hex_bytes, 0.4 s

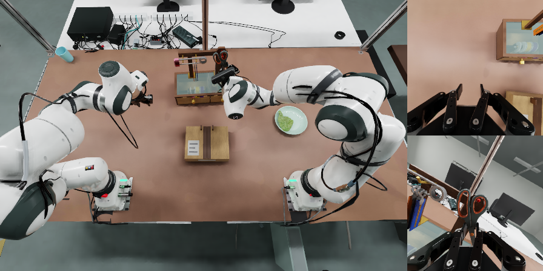R 111 783 728, -8 13 99, 86 -50 13, 30. L -325 808 496, -1 98 21, 100 0 7, 50. Camera 1027, -1 93 37, 100 1 0

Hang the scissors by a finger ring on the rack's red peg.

7FF7F9809800800800FFD8008008008008008006EE
